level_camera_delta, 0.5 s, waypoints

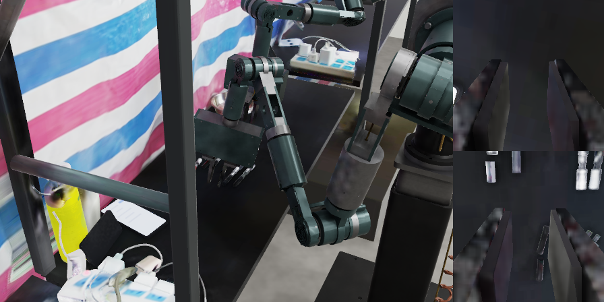R 62 679 1221, -13 99 -1, -88 -11 45, 16. L -21 709 994, -20 98 5, 95 21 -21, 17. Camera 816, 0 54 84, 100 -1 0

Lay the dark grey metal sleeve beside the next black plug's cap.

done
